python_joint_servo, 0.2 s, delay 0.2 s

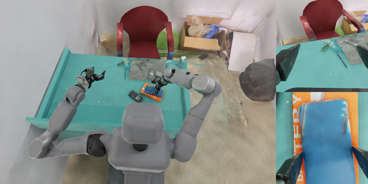R joints 65 69 -125 87 93 -20 -34, 543 -101 31, 8 29 -95, 96 -29 0, 80. L joints 79 -16 -63 -125 -85 34 -10, 537 329 295, 92 -25 -28, -27 -96 -2, 88. Camera -179 17 1212, 51 2 -86, 7 -100 2
right.servo_j([1.130, 1.204, -2.183, 1.512, 1.626, -0.347, -0.600])
right.gripper.move(0.080)
left.servo_j([1.379, -0.276, -1.108, -2.178, -1.482, 0.599, -0.177])
left.gripper.move(0.088)

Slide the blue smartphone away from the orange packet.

right.servo_j([1.219, 1.097, -2.208, 1.647, 1.854, -0.494, -0.361])
right.gripper.move(0.064)
